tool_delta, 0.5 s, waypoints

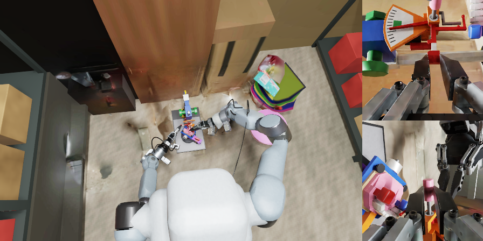R 44 1310 404, -86 47 -21, -45 -89 -11, 11. L -24 1309 427, 60 1 80, -4 100 2, 13. Camera 1493, -1 94 34, 100 1 0

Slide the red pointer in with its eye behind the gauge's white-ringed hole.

R491500498501499501489 L500500500500500500487
